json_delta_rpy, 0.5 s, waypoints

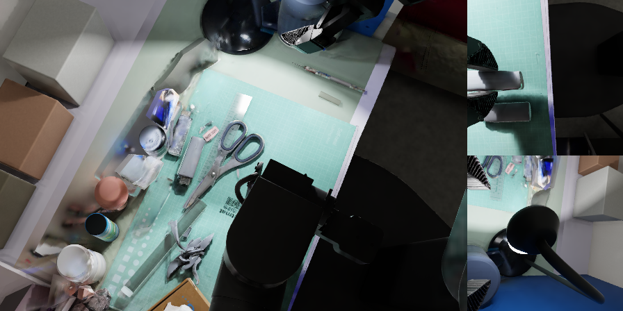R 272 -243 200, 57 4 -82, 12 -99 4, 105. L 169 46 50, -1 6 -100, 6 100 6, 27. Camera 197 142 878, 9 -21 -97, -91 -40 0

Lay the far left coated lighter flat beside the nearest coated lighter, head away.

{"left": {"position": {"x": -5.7, "y": -0.3, "z": -18.3}, "rotation": {"roll": 0.1, "pitch": 0.0, "yaw": 3.5}, "grip": 0.20}}
